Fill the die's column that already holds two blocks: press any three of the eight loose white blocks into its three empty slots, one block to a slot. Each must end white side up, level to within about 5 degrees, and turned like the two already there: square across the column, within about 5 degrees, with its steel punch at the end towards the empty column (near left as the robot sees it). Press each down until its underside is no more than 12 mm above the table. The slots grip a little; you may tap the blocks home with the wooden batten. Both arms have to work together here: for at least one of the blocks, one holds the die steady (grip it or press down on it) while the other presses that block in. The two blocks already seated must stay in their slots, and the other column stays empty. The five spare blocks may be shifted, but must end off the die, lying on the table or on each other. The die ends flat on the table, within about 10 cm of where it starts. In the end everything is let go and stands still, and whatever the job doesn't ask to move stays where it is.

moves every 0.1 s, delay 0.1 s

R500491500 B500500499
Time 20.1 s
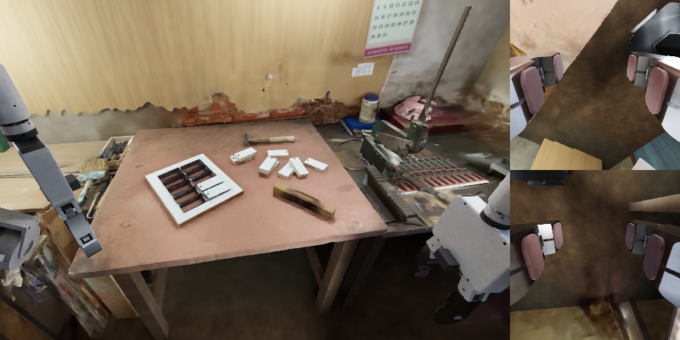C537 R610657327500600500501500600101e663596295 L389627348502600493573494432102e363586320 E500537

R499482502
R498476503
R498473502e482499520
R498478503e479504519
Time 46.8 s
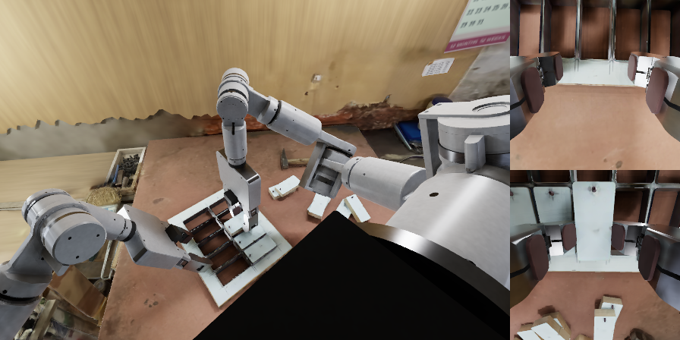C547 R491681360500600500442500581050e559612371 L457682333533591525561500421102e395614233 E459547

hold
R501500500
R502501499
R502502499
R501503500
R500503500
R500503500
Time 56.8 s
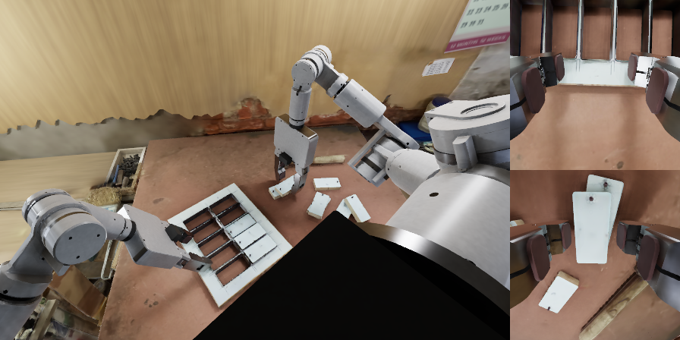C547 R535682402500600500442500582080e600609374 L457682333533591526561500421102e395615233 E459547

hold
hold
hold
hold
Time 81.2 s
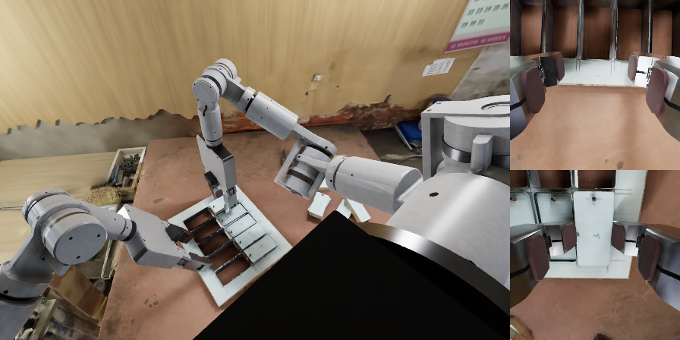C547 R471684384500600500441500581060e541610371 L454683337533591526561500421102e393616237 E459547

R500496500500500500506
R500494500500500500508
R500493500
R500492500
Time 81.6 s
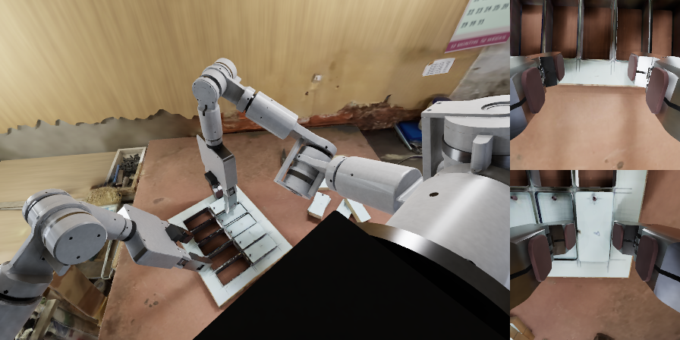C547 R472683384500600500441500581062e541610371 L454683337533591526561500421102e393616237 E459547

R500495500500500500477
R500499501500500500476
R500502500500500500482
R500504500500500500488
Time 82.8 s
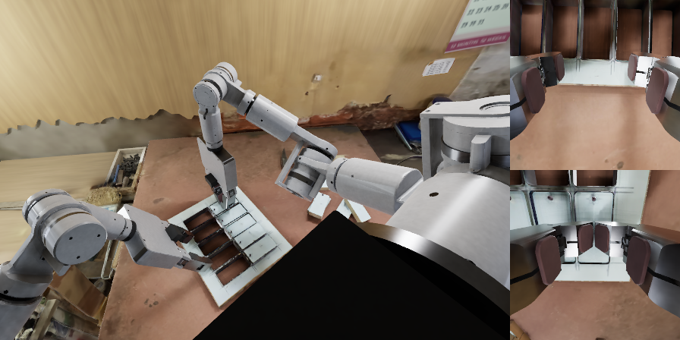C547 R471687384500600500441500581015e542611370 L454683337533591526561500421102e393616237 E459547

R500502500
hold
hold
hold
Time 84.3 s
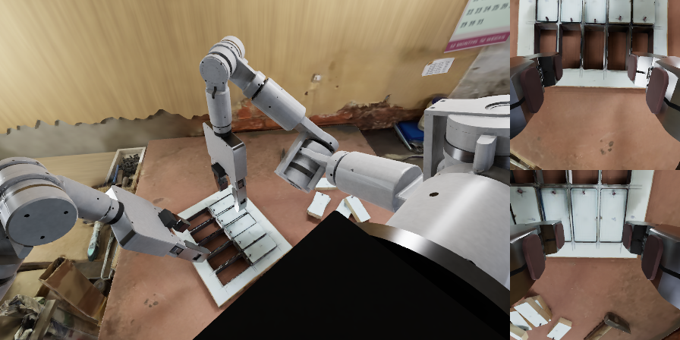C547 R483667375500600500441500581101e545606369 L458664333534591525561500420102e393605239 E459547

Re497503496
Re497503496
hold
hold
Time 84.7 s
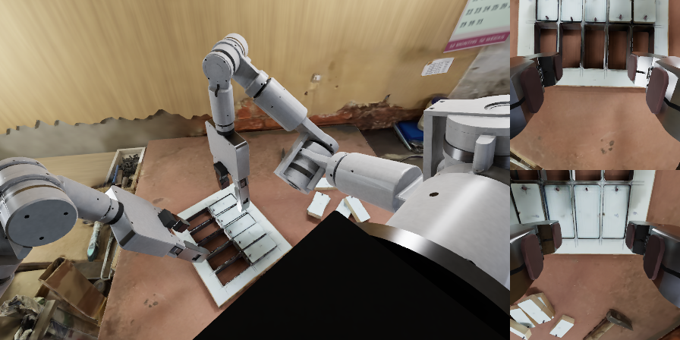C547 R484667375500600500442500581101e545607369 L457664333533591525561500421102e393605239 E459547

hold
hold
hold
hold
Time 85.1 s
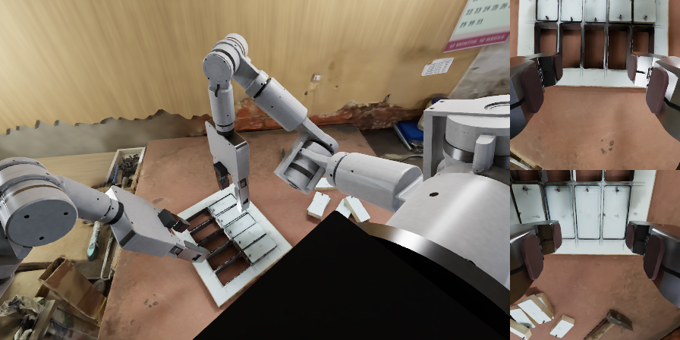C547 R484667375500600500442500581101e545607369 L457664333533591525561500421102e393605239 E459547

hold
hold
hold
hold
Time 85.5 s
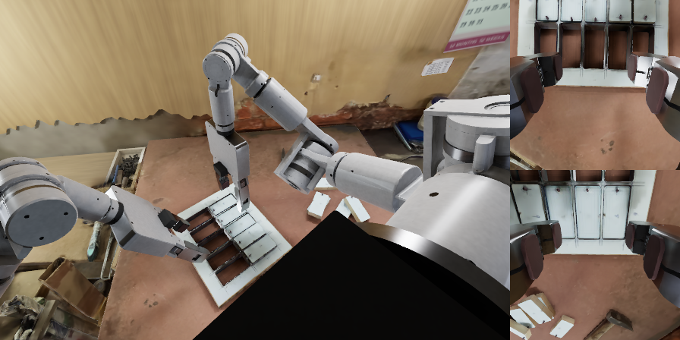C547 R484667375500600500442500581101e545607369 L457664333533591525561500421102e393605239 E459547

hold
hold
hold
hold
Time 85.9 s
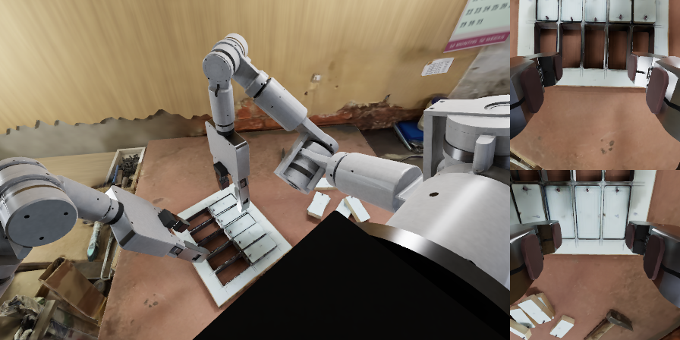C547 R484667375500600500442500581101e545607369 L457664333533591525561500421102e393605239 E459547

hold
hold
hold
hold
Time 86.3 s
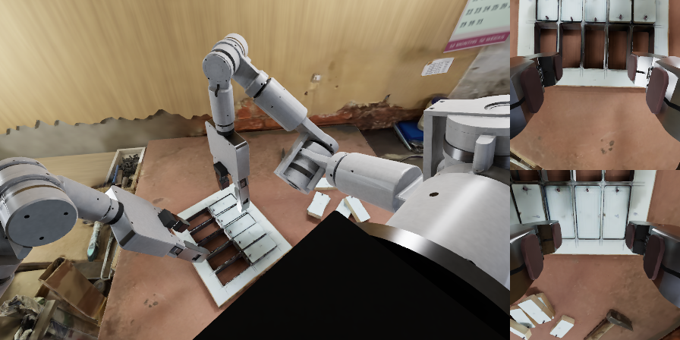C547 R484667375500600500442500581101e545607369 L457664333533591525561500421102e393605239 E459547

done
